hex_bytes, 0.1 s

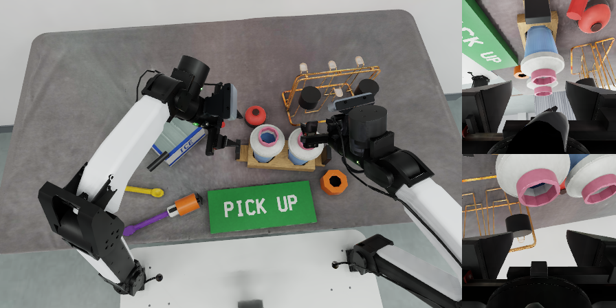R 200 606 301, -31 65 70, -95 -23 -21, 70. L 8 612 287, 68 73 -2, 11 -7 99, 69. Camera 796, -1 94 35, 100 1 0

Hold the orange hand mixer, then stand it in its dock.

8BB90680286F8D29292FF8A37AB71077387686B367
